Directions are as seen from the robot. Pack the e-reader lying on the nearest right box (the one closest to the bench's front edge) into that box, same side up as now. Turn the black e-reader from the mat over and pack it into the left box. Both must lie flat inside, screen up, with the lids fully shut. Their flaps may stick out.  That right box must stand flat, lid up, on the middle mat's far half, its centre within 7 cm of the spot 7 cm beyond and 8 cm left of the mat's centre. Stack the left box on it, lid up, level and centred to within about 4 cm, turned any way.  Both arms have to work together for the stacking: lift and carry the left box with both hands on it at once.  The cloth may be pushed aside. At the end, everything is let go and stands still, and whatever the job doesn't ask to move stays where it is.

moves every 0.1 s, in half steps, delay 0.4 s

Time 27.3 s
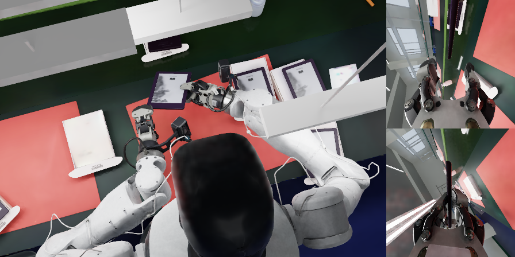C578 R494851361413531537511587453009e609837285 L467845338487545588526587459069e415830234

L455520480501490486507
L446522474503486476505
L448520476502488482500
L453520471502488484500
L447522463503486478500
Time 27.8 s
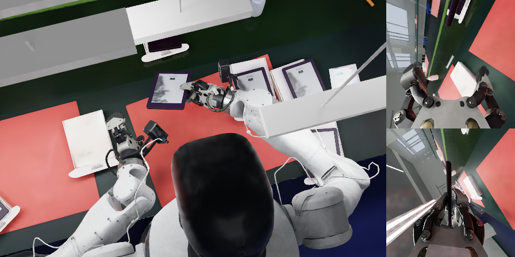C578 R494851361413531537511587453009e609837285 L453851333485546588551579467117e409824219

L453524465502488482500
L454522459502488484500
L454524451500486480500
L456524451500488482500
L458522452502488482500
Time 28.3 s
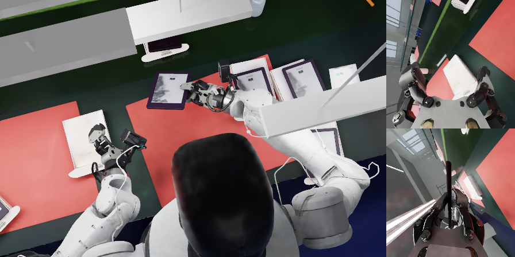C578 R494851361413531537511587453009e609837285 L441856326485546588570568477120e404815209

L453524446502488480500
L456526449500488482500
L456528451500488482500e498456471
L452528450501486478500e506462462
L456526457500488484500
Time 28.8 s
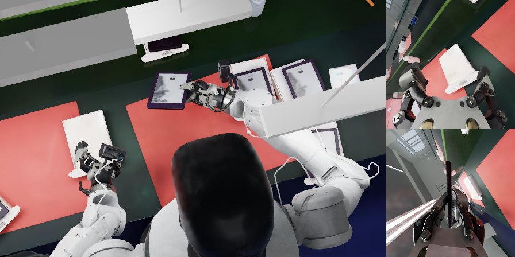C578 R494851361413531537511587453009e609837285 L431861315484546587584553487120e399801201

L458528460500488484500
L458530460503486478500
L459528462502486482500
L473534475500492490500
L484536488499496494500
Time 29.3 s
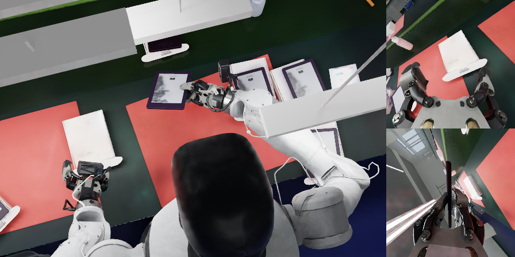C578 R494851361413531537511587453009e609837285 L421867305483548586593537498120e399791194

L488534491
L491524496500498498500
L493520496
L497516497500498498500
L497514497
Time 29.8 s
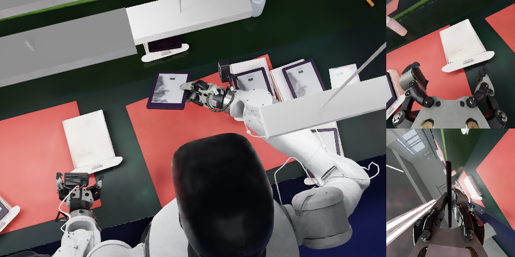C578 R494851361413531537511587453009e609837285 L414875298483549586597525505120e403792188

L496514499500498498500
L494514499
L496514499500498498500
L498510500
hold
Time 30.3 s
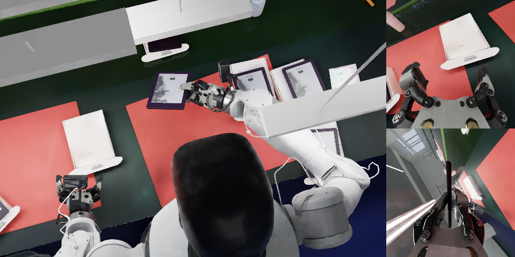C578 R494851361413531537511587453009e609837285 L413879297482549585597524507120e405795187

hold
hold
hold
L497526505500502500500
L493550513
